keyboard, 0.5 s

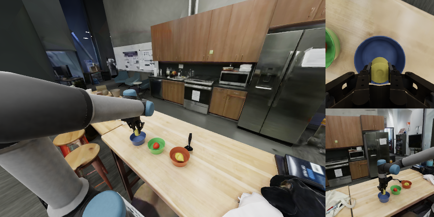R -208 482 621, 0 100 0, -95 0 31, 26. Camera 576, -2 44 90, 100 5 0

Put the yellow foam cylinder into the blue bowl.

> f26 x26
